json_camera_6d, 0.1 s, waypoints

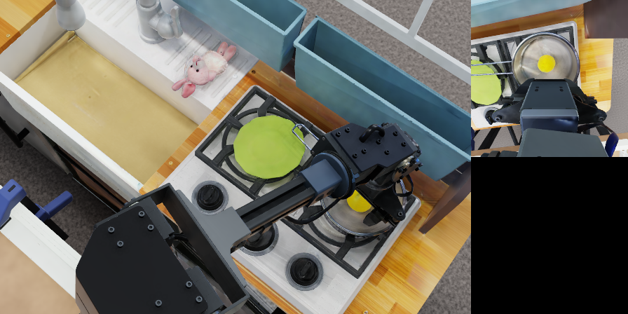R 149 51 700, 1 37 93, 66 70 -28, 43. Camera 753, 0 -38 -93
{"arm": {"position": [0.149, 0.051, 0.700], "rotation": [0.751, -0.616, 0.237, 0.660, 0.697, -0.280], "gripper": 0.043}}

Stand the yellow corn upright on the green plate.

{"arm": {"position": [0.153, 0.044, 0.704], "rotation": [0.759, -0.603, 0.245, 0.651, 0.704, -0.284], "gripper": 0.044}}
